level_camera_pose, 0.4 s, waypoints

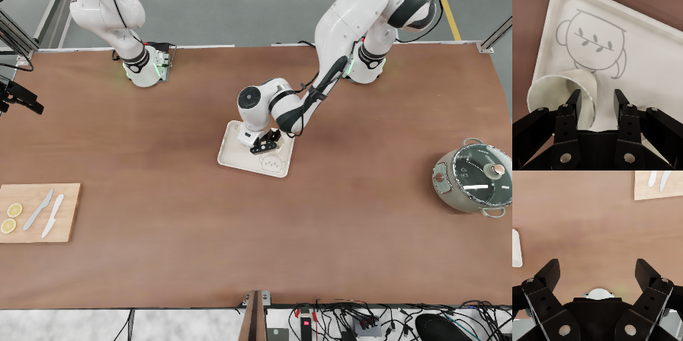R -587 551 356, 2 100 3, -100 2 8, 88. L 30 966 450, 16 99 3, -97 16 -16, 42. Camera 1039, -1 94 33, 100 1 0
R353638339502600503400502508088 L507742363516599503403516484042

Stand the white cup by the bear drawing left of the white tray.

L508742363516599503403516484042
